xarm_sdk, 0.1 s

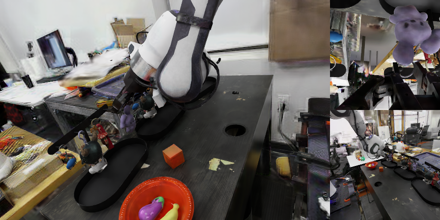R 718 159 196, 75 16 -64, -21 98 0, 29. Camera 243 539 449, 54 -70 -46, -84 -50 -22
arm.set_servo_cartesian([718.1, 159.4, 196.0, -179.7, 50.0, -167.5])
arm.set_gripper_position(276)

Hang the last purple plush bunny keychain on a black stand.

arm.set_servo_cartesian([721.9, 160.2, 194.2, -179.6, 50.0, -167.4])
arm.set_gripper_position(0)
